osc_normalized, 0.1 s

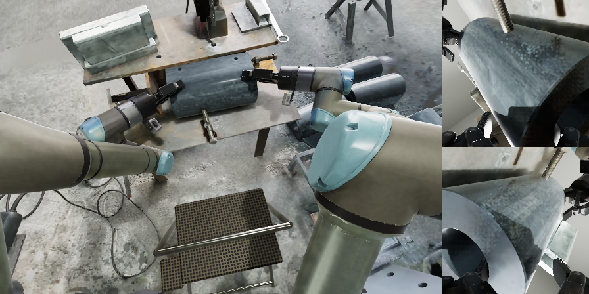R 779 -59 143, 23 95 -19, -56 29 78, 77. L 716 174 139, 78 -58 -25, 18 58 -79, 70. Camera 206 -56 730, 44 9 -89, 9 -99 -5

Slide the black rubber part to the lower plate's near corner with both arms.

[0.000, -0.003, -0.002, 0.000, 0.000, 0.000, -0.75, 0.001, -0.003, 0.000, 0.000, 0.000, 0.000, -0.60]
